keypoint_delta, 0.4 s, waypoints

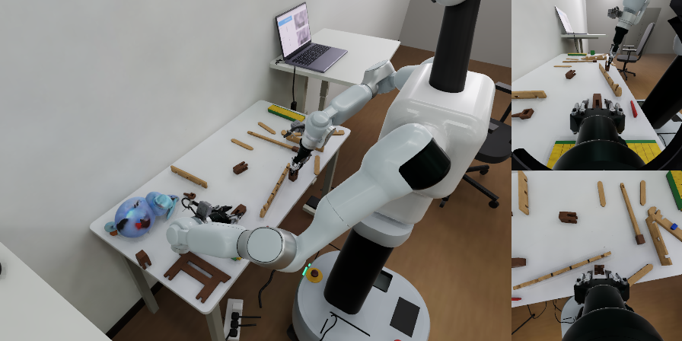R 167 913 1001, -18 97 18, 69 -1 72, 41. L -78 926 790, 49 50 71, 82 0 -57, 48. Camera 962, 0 67 74, 100 0 0

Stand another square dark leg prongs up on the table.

R502464498496499496503500503 L509519510498500503505500498
